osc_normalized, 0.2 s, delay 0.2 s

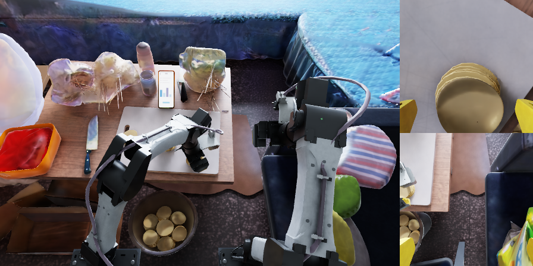R 272 -276 326, 45 -2 -89, -1 -100 2, 94. L 361 -54 48, 10 -17 -98, -91 -41 -2, 85. Camera -85 -40 880, 56 -3 -83, -1 -100 3

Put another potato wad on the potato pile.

[0.000, 0.000, 0.000, 0.000, 0.000, 0.000, -1.00, 0.000, 0.001, 0.002, 0.006, 0.007, 0.001, -0.80]
